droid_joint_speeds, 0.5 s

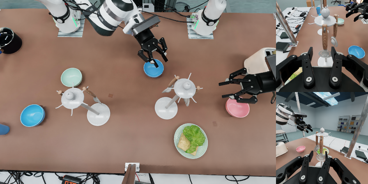R joints 42 22 14 -100 -129 153 133, 500 130 360, 79 56 -26, 57 -82 -1, 50. L joints -20 17 31 -101 -71 94 120, 637 369 388, 7 -88 -46, -100 -6 -4, 50. Camera 836 31 931, -32 0 -95, -2 100 0

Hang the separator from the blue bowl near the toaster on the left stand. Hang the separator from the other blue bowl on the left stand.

[-0.02, 0.00, 0.02, 0.00, -0.01, 0.00, 0.00, 0.43, 0.02, 0.00, -0.02, 0.00, 0.00, 0.00, 0.01, 0.43]
